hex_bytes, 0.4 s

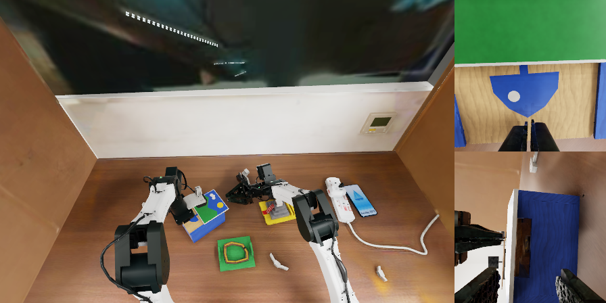R -10 811 503, -97 17 -18, 14 98 16, 39. L -179 786 399, 14 99 7, 51 -2 -86, 0. Camera 882, -2 72 69, 100 3 0

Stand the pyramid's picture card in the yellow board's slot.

7B88708E387A82A89E8BE8157F480B7EA8007E7FFF
